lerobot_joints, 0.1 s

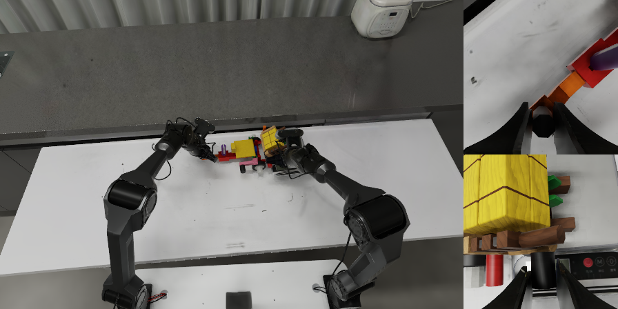R joints 19 98 -61 -15 27 28, 402 -184 91, 50 5 -86, 7 -100 -2, 18. L joints -19 120 -94 -12 48 26, 455 99 71, 29 -23 -93, -64 -77 -1, 16. Camera -98 10 933, 53 -1 -85, -5 -100 -2
{"right_j1.pos": 18.7, "right_j2.pos": 97.6, "right_j3.pos": -61.4, "right_j4.pos": -15.1, "right_j5.pos": 27.4, "right_j6.pos": 28.5, "right_grip.pos": 18, "left_j1.pos": -19.0, "left_j2.pos": 119.8, "left_j3.pos": -94.1, "left_j4.pos": -11.7, "left_j5.pos": 48.2, "left_j6.pos": 25.8, "left_grip.pos": 16}

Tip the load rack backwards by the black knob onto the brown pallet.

{"right_j1.pos": 18.7, "right_j2.pos": 97.9, "right_j3.pos": -61.4, "right_j4.pos": -15.6, "right_j5.pos": 27.0, "right_j6.pos": 29.0, "right_grip.pos": 0, "left_j1.pos": -19.0, "left_j2.pos": 119.8, "left_j3.pos": -94.1, "left_j4.pos": -11.7, "left_j5.pos": 48.2, "left_j6.pos": 25.8, "left_grip.pos": 0}
